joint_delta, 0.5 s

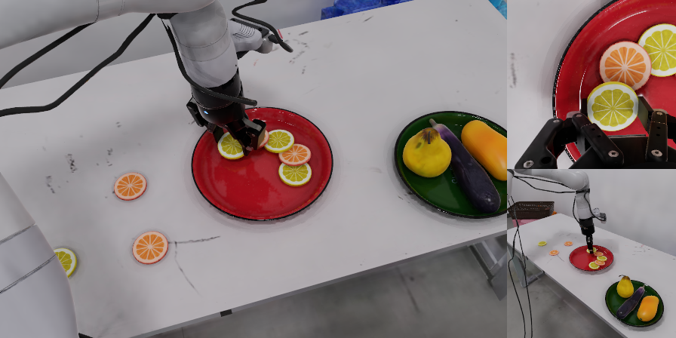R joints 56 55 134 -95 -55 -69 20, 512 170 34, 13 -5 -99, -34 -94 0, 57. Camera -2 3 707, 56 15 -81, 19 -98 -4

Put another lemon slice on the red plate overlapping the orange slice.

R491496495489490515505489
